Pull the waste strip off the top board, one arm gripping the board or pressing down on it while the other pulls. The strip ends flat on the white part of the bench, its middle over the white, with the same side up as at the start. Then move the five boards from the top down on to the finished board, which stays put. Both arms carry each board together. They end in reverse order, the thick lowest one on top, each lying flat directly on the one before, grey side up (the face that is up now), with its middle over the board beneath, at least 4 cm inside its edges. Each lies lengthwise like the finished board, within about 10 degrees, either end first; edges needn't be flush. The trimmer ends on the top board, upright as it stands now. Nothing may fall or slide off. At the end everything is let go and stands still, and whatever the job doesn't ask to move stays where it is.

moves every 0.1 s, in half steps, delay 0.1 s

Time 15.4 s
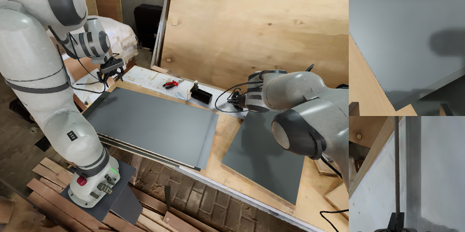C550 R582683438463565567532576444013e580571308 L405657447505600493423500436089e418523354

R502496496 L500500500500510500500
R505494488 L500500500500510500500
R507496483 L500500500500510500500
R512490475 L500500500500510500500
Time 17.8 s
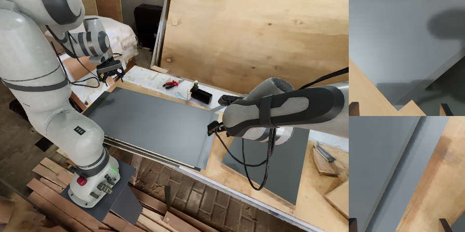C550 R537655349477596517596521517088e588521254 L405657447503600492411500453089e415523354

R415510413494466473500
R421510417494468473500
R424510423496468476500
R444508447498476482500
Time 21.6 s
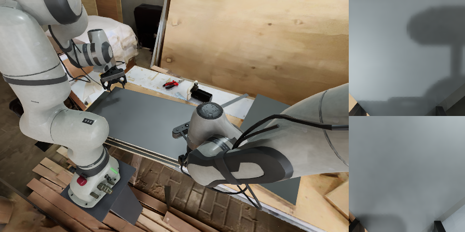C550 R514667330496600508588500548076e575526258 L406667444504600492412500452076e413524357

R469444538509500507490 L531470466492502495490
R471448536509500507490 L531472468492502495490
R471454532509500507490 L529478470492500495490
R471466532507500509490 L529490468492500495490
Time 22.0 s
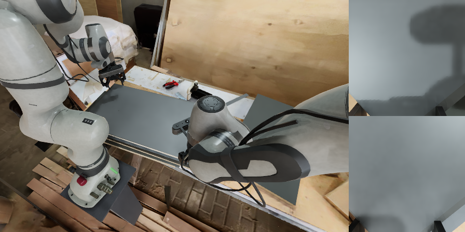C550 R514662330496600508588499548076e578524256 L406661444504600492412500452076e412523354

R471474534509500509490 L529496470492500495490
R471478534509500509490 L529500470492502497490
R469478532509500507490 L530500472492502495490
R469478532507500507490 L530500472492502495490
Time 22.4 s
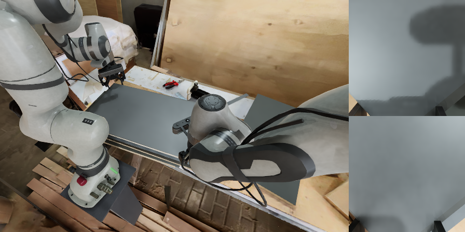C550 R514661330496600508588499548076e578524255 L406661444504600492412500452076e412523353

R469476534507500507490 L528500472492500495490
R471478534507500507490 L528500472492500495490
R471478534509500509490 L528500472492500495490
R471478534509500509490 L530500472492500495490
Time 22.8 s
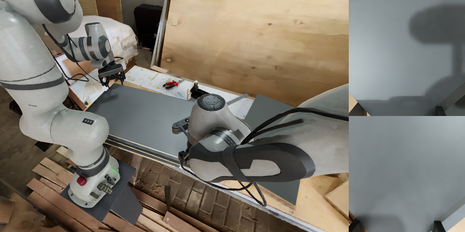C550 R514661330497600507588499548076e578524255 L406661444504600492412500452076e412523353

R471478534509500509490 L530500472492500495490
R469476534509500509490 L530500472492500495490
R469476534509500509490 L530500472492500495490
R477476534509500509490 L537498471492500495490
R485474535509500509490 L543498469492500495490
R505472535509498509490 L561498463492498495490
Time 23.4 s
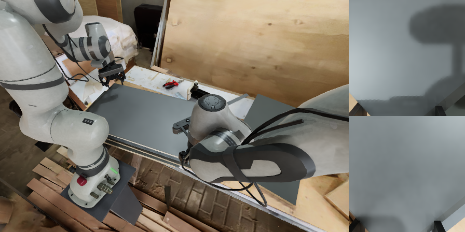C550 R517661330496600508587499548076e581523254 L408661444504600492412500452076e413522353

R519470536509498509490 L572496460492498495490
R541468538509496509490 L592494456492496495490
R553468539511496507490 L602494452492496495490
R569468540511494507490 L613494447492494495490
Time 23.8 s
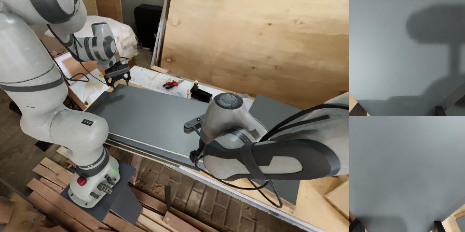C550 R533660330497600507586499551075e588521251 L421660441504600492414500449076e414522350

R575468538511492507490 L617494446492494495490
R577468543511490507490 L615496443492492497490
R577470543511490507490 L615496445494492498490
R575472542511490507490 L609496441494492496490
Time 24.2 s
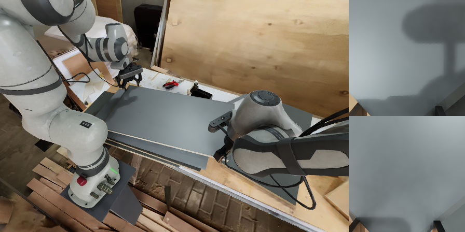C550 R553659331496600507584499555075e597519247 L436659436505600492416500445076e416521347

R575472544511488507490 L607496439494490496490
R572472546512488505490 L605496439494490496490
R574474546510488505490 L605496441496490496490
R572474546510486505490 L602496436496488496490
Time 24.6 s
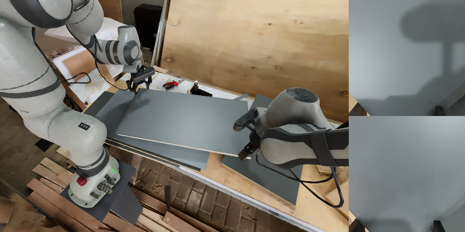C550 R576659334496600507579499561075e605518244 L451659429506600493421500439076e418520344

R572476548508484505490 L600494432496486498490
R570476550508482505490 L598492432496486496490
R570478552508482505490 L598492432498484496490
R566482554508480505490 L594492428498484496490
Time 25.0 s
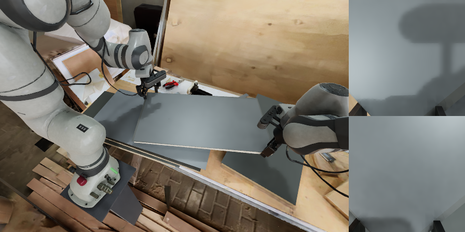C550 R599658339494600507572499570075e608519244 L465659420506600493428500430076e420519340

R564484554506480504490 L595492426498482496490
R559484557504478504490 L595490424498482496490
R559484561504478504490 L597488424501480494490
R555486563503476506490 L597486420501478494490
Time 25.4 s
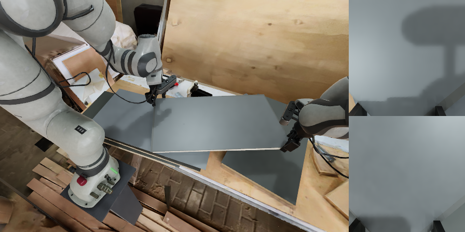C550 R622658346494600506561499579075e607520252 L477659407507600494439500421075e420519335

R551488562501474508490 L599486416501478494490
R549490566501474510490 L602484414501476494490
R546490570501472510490 L605484414503476492490
R540490572501472510490 L610482413503474490490
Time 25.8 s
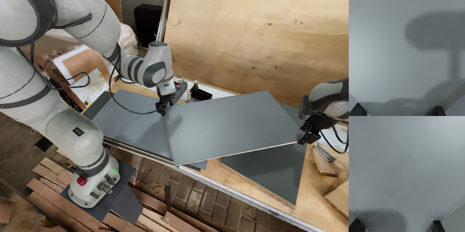C550 R645658357493600504544499590075e603526268 L491660388508600496456500410075e421518328

R534492569501472510490 L610480413503474490490
R526492568501472512490 L613478415503474490490
R522492568499472512490 L615476415503474488490
R514492567499472512490 L617478417501474488490
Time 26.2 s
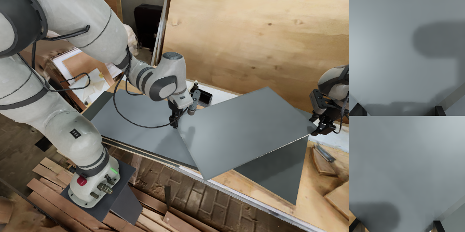C550 R660658368493600503528499596075e604533281 L503660372508600497473500404075e423519325

R511494563499472512490 L619478422501474488490
R505498561499472514490 L623480424503476488490
R503496560497472514490 L623480426503474488490
R497498558497474514490 L622482430501476488490
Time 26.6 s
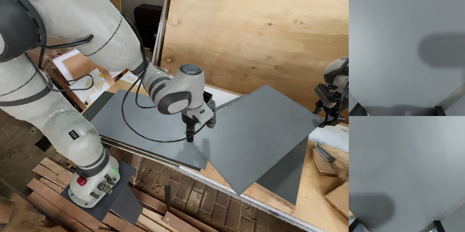C550 R673659380492600501509499600075e610543292 L518660354509600499492500400075e428520326

R494500552497474512490 L624482434501476488490
R492502549497474512490 L626484436501476488490
R490502549495474512490 L626484436501476488490
R484502543495476512490 L621484450501478488490
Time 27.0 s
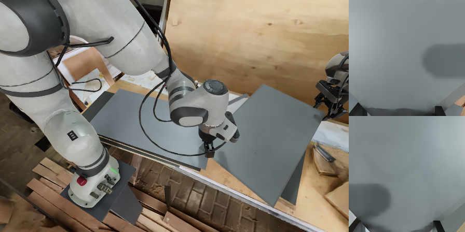C550 R682661392492600499488500599074e618556300 L536662335509600501512500401075e439523333

R481502535495478512490 L614486459501480490490
R476498524495484512490 L599486472501484490490
R474498520495486510490 L586486483501488492490
R469496511495490510490 L564486499503492492490
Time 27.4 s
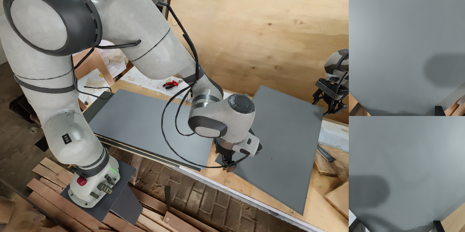C550 R686662398492600498478500598074e624564304 L547664326509600502523500403075e448527337

R467494505495492510490 L554484505503494492490
R466494495495496510490 L543482514501498492490
R467494491495498510490 L537480519501500492490
R462494493495498508490 L534480521501500492490
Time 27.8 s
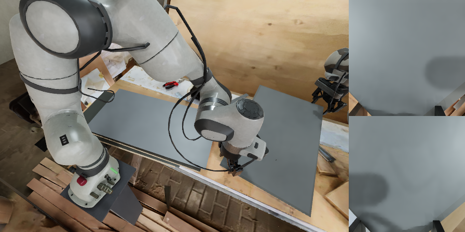C550 R687662399491600498476500597074e625567305 L549664324509600502524500403075e450528338

R460492493495498508490 L533480519501500492490
R462492493495498508490 L535480519501500492490
R463492491495498510490 L535480519501500492490
R463494491495498510490 L535480519501500492490
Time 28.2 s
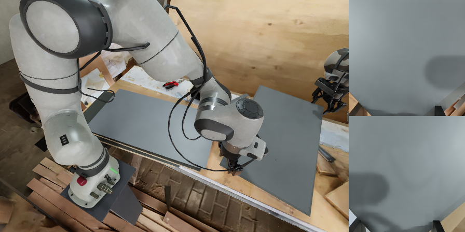C550 R687663399492600498476500597074e625567305 L549665324509600502524500403075e451529338

R463494491495498510490 L535480519501500492490
R463508491495498510490 L537494519501500492490
R461524491495498510490 L537508519503500492490
R462534493495498510490 L539520519503500492490
R462532493495498510490 L539520519503500490490
R462526493495498510490 L538514521503500490490
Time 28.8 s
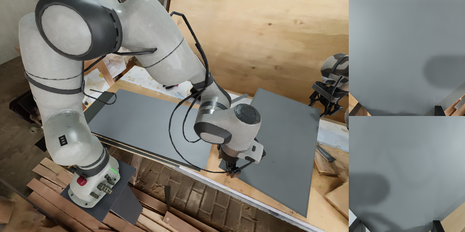C550 R687670399491600498476500597074e626569306 L549671324509600502524500403075e455531340

R462528493495498510490 L538514521503500492490
R462532493495498510490 L539516519501500492490
R464532493495498508490 L540518521503500492490
R462520495495498508490 L540510521503500490490
